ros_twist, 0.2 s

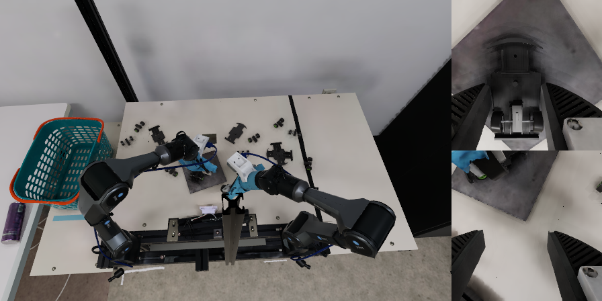R 188 -88 216, 37 42 -83, 66 -75 -9, 67. L 260 39 171, 16 -7 -98, -39 -92 0, 49. Camera -172 -49 1061, 50 -2 -86, -5 -100 -1

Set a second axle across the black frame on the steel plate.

right_twist: {linear: {x: 0.121, y: -0.160, z: 0.008}, angular: {x: -0.52, y: 0.44, z: -0.66}}
right_gripper: {position: 0.068}
left_twist: {linear: {x: 0.005, y: 0.005, z: -0.001}, angular: {x: 0.03, y: 0.04, z: -1.84}}
left_gripper: {position: 0.036}
